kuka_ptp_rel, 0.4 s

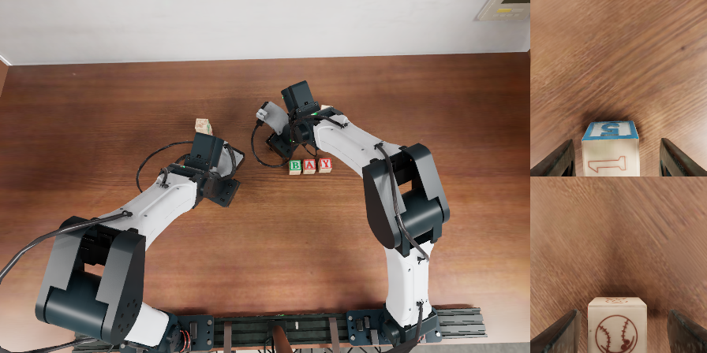R joints 22 129 91 -25 -14 -27, 465 -10 27, 31 40 -87, 80 -60 0, 54. L joints -18 101 53 -23 4 13, 337 128 26, 28 -18 -94, -52 -85 1, 54. Camera 71 25 789, 35 0 -93, -3 -100 -1

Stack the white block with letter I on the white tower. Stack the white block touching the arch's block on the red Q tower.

R: PTP_REL {A1 -0.03, A2 0.03, A3 0.05, A4 -0.07, A5 -0.02, A6 -0.06}
R: GRIP(49.6)
L: PTP_REL {A1 0.02, A2 -0.07, A3 -0.20, A4 0.22, A5 0.12, A6 0.03}
L: GRIP(50.0)
